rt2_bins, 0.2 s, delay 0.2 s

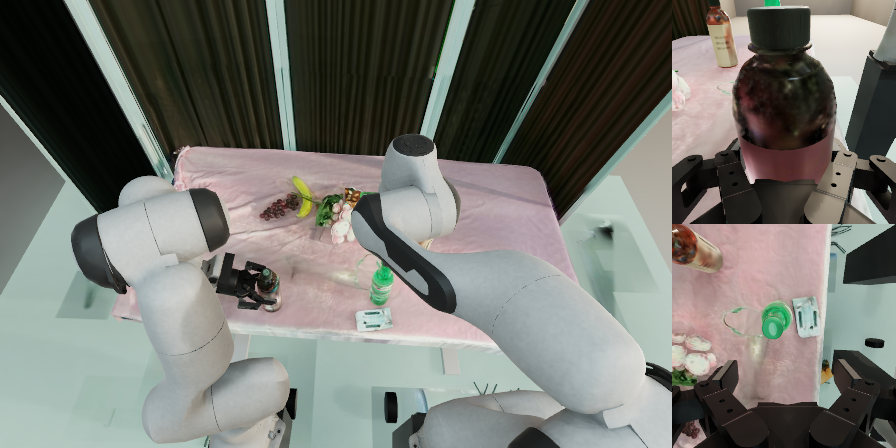R 367 -52 326, 0 0 -100, -100 -6 0, 85. L 336 242 86, 6 -94 -35, -100 -6 0, 60. Camera -115 42 1098, 57 3 -82, 9 -100 2

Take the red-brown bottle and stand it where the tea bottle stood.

0 128 129 128 128 128 128 0 128 128 128 128 128 128 176
